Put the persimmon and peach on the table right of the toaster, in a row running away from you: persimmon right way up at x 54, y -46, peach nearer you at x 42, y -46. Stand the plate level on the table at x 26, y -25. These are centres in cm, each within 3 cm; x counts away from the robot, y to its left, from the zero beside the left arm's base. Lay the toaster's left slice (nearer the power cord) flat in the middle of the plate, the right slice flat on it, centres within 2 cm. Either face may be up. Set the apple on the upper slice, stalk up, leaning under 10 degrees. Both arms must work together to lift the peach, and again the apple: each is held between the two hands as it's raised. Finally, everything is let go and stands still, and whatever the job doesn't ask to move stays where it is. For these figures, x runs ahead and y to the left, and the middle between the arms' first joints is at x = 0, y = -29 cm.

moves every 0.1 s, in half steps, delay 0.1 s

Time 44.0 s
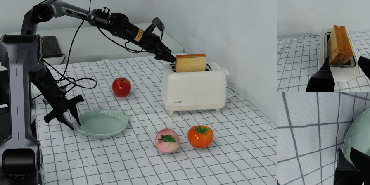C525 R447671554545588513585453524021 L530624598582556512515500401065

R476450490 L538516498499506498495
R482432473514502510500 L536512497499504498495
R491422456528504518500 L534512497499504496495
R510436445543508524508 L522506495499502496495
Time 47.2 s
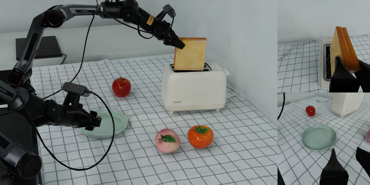C525 R465645520543548577587501451046 L538612599581558510513499401024

L500480500
L499486498
L499486498
L499486498
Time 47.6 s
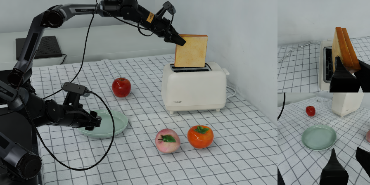C525 R465645520543548577587501451046 L538610599582556510513499401024

L501490498
L501494498
L500494500
L502496501
L502496501
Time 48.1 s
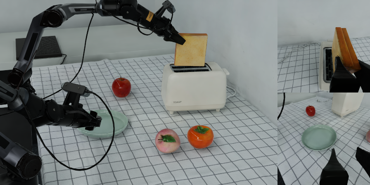C525 R465645520543548577587501451046 L538609599582556510513499401024

hold
hold
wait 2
L470496490494500500500
L441490480490500499500
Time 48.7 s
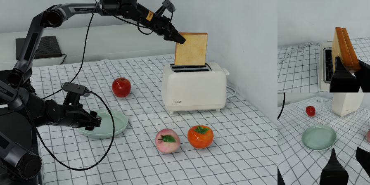C525 R465645520543548577587501451046 L538608599583556509512499401024

L417494468468502498500
L408500455448502495500
L409512451436500491500
L413520454432496492500
